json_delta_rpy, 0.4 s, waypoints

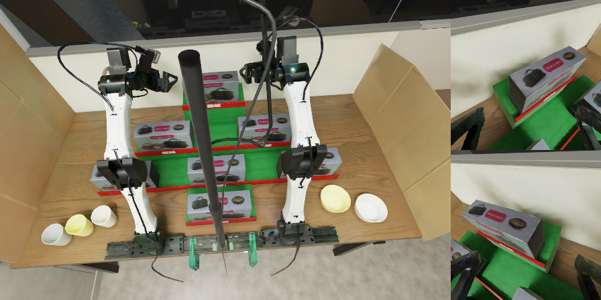R 518 -154 415, 72 50 -49, 46 -86 -20, 92. L 516 167 414, 69 -57 -45, -58 -80 12, 91. Camera -188 -26 972, 54 -1 -84, -6 -100 -3

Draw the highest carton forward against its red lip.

{"right": {"position": {"x": -2.8, "y": 0.1, "z": 2.7}, "rotation": {"roll": 0.1, "pitch": -0.4, "yaw": 0.0}}, "left": {"position": {"x": -2.9, "y": -0.8, "z": 3.1}, "rotation": {"roll": -0.1, "pitch": -0.7, "yaw": 0.0}}}
